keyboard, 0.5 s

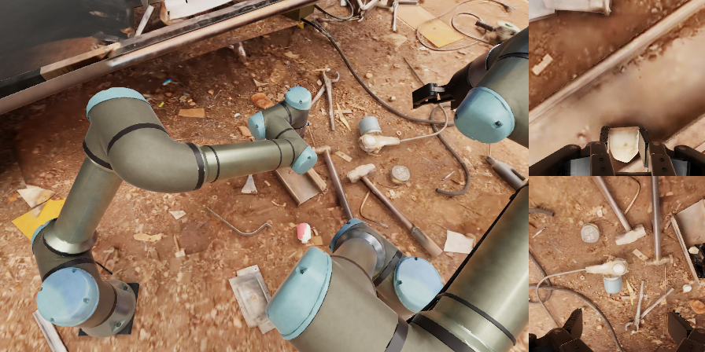R 405 510 509, -1 89 46, -100 -1 -1, 88. L 98 911 625, 0 100 0, 5 0 100, 33. Camera 936, 0 86 52, 100 0 0

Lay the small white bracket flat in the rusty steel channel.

L> r4 z13
